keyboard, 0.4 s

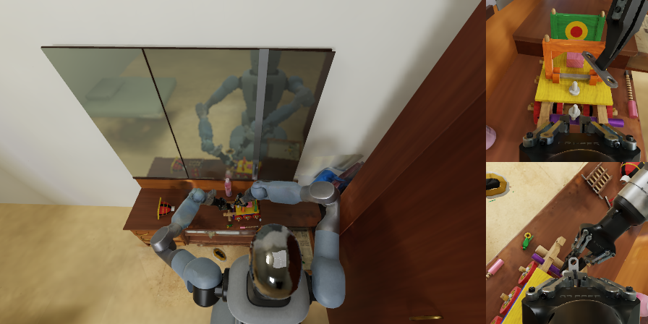R -54 1155 641, -49 85 19, -54 -47 70, 6. L -80 1264 671, 72 69 8, 13 -3 -99, 16. Camera 1340, 0 75 66, 100 0 0

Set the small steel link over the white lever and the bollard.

R> d2 f23 w15 k15 e15 x6 L> x16
